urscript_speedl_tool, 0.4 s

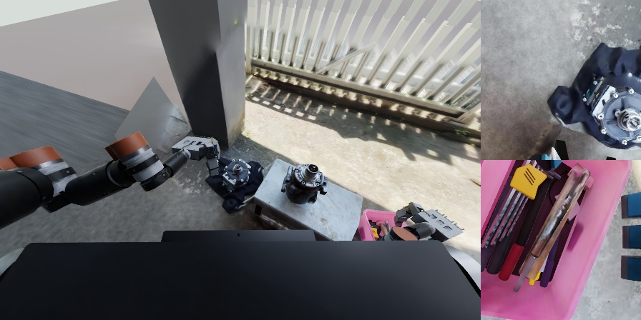R 759 768 209, -11 98 -15, -95 -6 30, 70, tips -100 -54 142, -118 -139 144, -92 -158 142, -64 -172 138. L -120 566 390, 4 95 -32, -32 31 89, 109, tips -102 46 144, -137 175 141, -108 191 140, -76 201 139. Base. Camera 964, 0 79 61, 100 0 0

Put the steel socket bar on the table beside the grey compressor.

speedl(in_tool([0.105, -0.020, 0.142, 0.30, -0.10, 0.39]), a=5) # right
rq_move(127) # right
set_thumb([0.000, 0.000, 0.000]) # right
set_index([-0.002, -0.002, 0.000]) # right
set_middle([-0.002, -0.002, 0.000]) # right
set_ring([-0.001, -0.002, 0.000]) # right
speedl(in_tool([0.000, 0.000, 0.000, 0.00, 0.00, 0.00]), a=5) # left
rq_move(57) # left
set_thumb([0.000, 0.000, 0.000]) # left
set_index([0.000, 0.000, 0.000]) # left
set_middle([0.000, 0.000, 0.000]) # left
set_ring([0.000, 0.000, 0.000]) # left
set_base([0.000, 0.000, 0.000])
